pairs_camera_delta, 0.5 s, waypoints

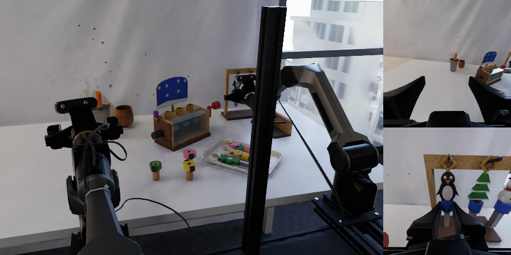R 193 -149 1373, -26 -29 92, 96 -10 24, 24. L -262 -4 781, -37 -26 89, 93 -16 33, 100. Camera 528, 0 -92 -40

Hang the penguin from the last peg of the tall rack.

R: position x=+0 y=-2 z=+0 rotation rx=+0.7 ry=-0.2 rz=+0.1 grip=+15 | L: position x=+7 y=-5 z=+9 rotation rx=-3.0 ry=+2.9 rz=+0.0 grip=-40
